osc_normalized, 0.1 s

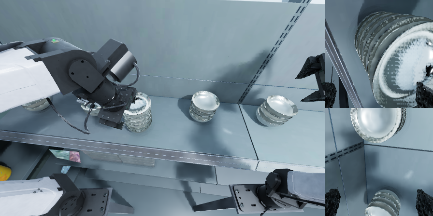R 252 -401 272, 36 -7 -93, -92 14 -37, 79. L 231 148 181, 32 -14 -94, 89 -31 35, 80. Camera -35 44 527, 64 -3 -77, -3 -100 2

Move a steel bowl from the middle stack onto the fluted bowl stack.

[0.002, -0.017, 0.003, -0.002, 0.000, -0.006, -0.69, 0.005, -0.004, -0.015, 0.000, 0.000, 0.000, -0.71]
